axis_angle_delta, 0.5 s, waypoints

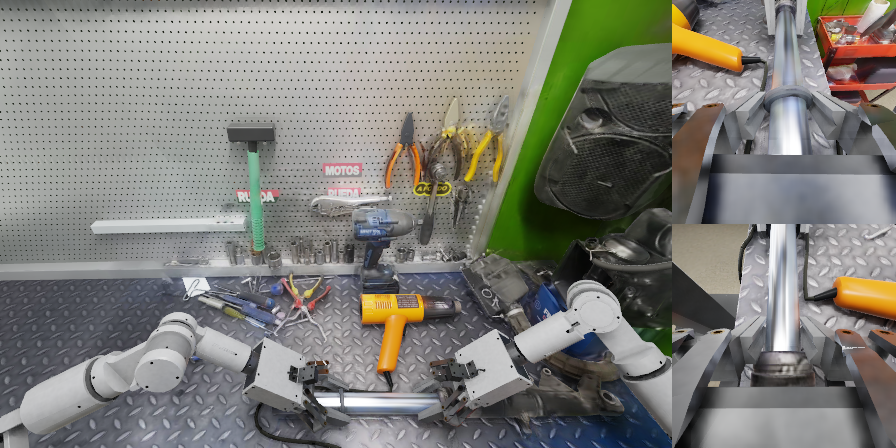R 426 -175 33, 1 63 -78, 100 0 1, 37. L 426 -14 34, -1 -77 -64, -100 1 0, 49. Base. Camera 103 -1 681, 83 0 -56, -1 -100 0

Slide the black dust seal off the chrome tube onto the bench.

right position: 0.0 0.0 0.0; rotation: 0.07 0.66 -0.75 0.3; gripper: 2.0
left position: 0.7 16.5 0.9; rotation: 0.99 0.11 0.09 8.2; gripper: 3.6
base: 0.0 0.0 0.1
